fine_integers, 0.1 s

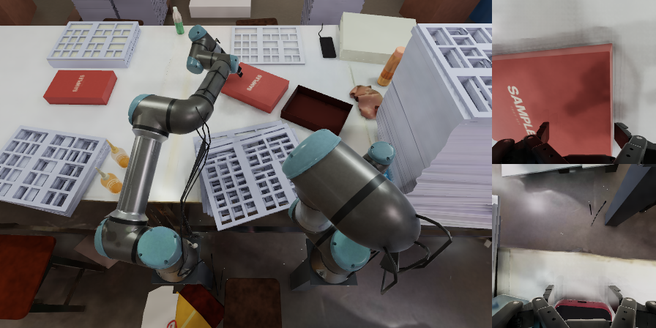R 261 -435 17, 1 -14 -99, -6 99 -14, 74. L 922 90 54, 16 -51 -85, 60 73 -33, 87. Camera -171 19 984, 51 1 -86, 1 -100 -1
26136,-43463,1697,-961,31305,-2280,7406,92160,8964,5432,8177,26261,-6541,8716

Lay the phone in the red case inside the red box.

26180,-43350,1528,-973,31318,-2222,3421,92159,8953,5428,8177,26261,-6539,8760
